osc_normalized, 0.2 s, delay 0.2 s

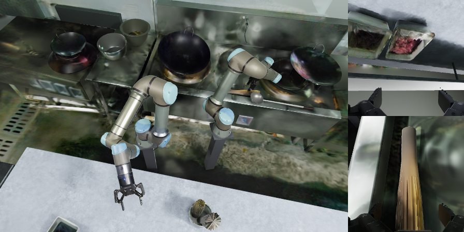R 392 -656 37, -6 33 -94, 95 -27 -15, 88. L -581 373 399, -88 -13 -46, 11 -99 7, 87. Camera -848 204 1561, 56 -8 -83, -14 -99 0

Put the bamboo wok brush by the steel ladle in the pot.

[0.002, -0.003, 0.013, 0.000, 0.000, 0.000, -1.00, 0.000, 0.000, 0.000, 0.000, 0.000, 0.000, -0.99]
